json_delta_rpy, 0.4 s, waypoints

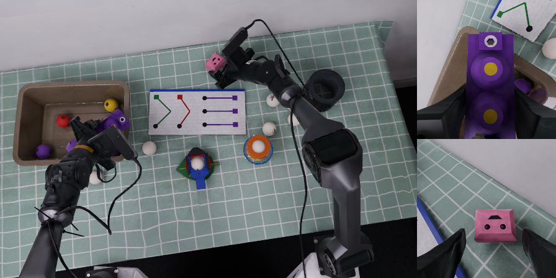R 557 -89 52, 52 47 -71, 66 -75 -1, 65. L 375 241 150, 59 -10 -80, -76 -40 -51, 49. Camera 123 6 1002, 22 -3 -97, -14 -99 0

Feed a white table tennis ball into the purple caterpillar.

{"right": {"position": {"x": -24.3, "y": -32.4, "z": 24.7}, "rotation": {"roll": 0.1, "pitch": -0.5, "yaw": 0.0}}, "left": {"position": {"x": -0.8, "y": -67.7, "z": 18.1}, "rotation": {"roll": -12.8, "pitch": -7.9, "yaw": 3.1}, "grip": 0.38}}
